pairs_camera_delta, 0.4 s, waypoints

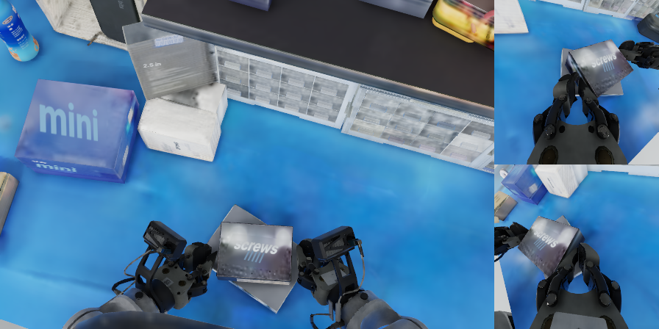R 95 153 946, -53 -52 67, 85 -28 45, 0. L -65 165 940, 64 -44 63, 77 41 -49, 0. Camera 1004, 0 -35 -94

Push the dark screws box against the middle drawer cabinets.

R: position x=-19 y=+0 z=+2 rotation rx=-0.1 ry=-0.1 rz=+0.0 | L: position x=+19 y=+0 z=+1
